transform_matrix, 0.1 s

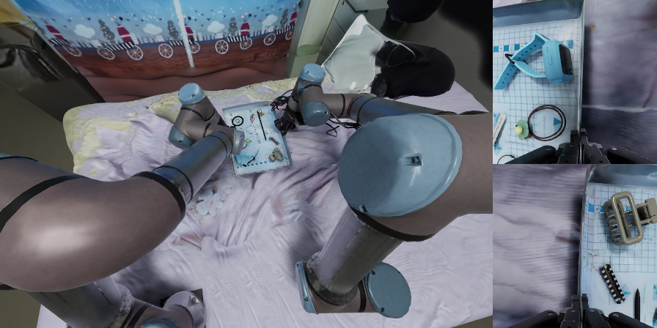R 597 -231 69, -2 14 -99, 2 99 14, 3. L 601 25 69, -3 -29 -96, 1 96 -30, 3. Camera 163 37 785, 40 -9 -91, -21 -98 0
right matrix: -1.000 0.017 -0.024 0.597 0.013 0.990 0.138 -0.231 0.026 0.138 -0.990 0.069; gripper: 0.003
left matrix: -0.999 0.013 -0.031 0.601 0.022 0.955 -0.295 0.025 0.026 -0.295 -0.955 0.069; gripper: 0.003

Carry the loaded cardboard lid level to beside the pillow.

right matrix: -1.000 0.017 -0.019 0.600 0.014 0.991 0.136 -0.239 0.021 0.136 -0.990 0.115; gripper: 0.000
left matrix: -1.000 0.013 -0.027 0.603 0.020 0.955 -0.296 0.017 0.022 -0.296 -0.955 0.115; gripper: 0.000
